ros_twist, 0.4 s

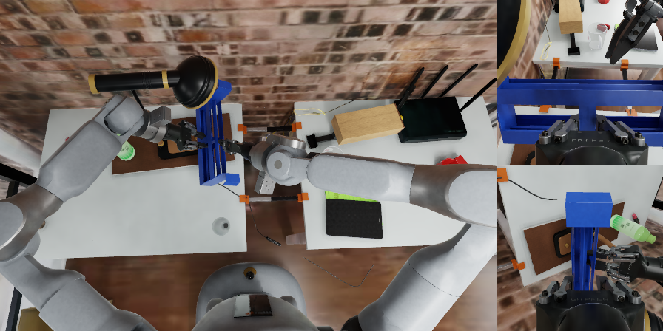R 517 59 303, 49 53 -70, -6 82 58, 36. L 551 123 229, 6 -64 -77, -100 -6 -3, 24. Camera 168 5 1148, 31 -1 -95, -4 -100 0

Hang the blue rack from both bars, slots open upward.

right_twist: {linear: {x: 0.037, y: 0.027, z: -0.044}, angular: {x: -0.02, y: -0.01, z: -0.02}}
right_gripper: {position: 0.072}
left_twist: {linear: {x: 0.000, y: 0.000, z: 0.000}, angular: {x: 0.00, y: 0.00, z: 0.00}}
left_gripper: {position: 0.000}
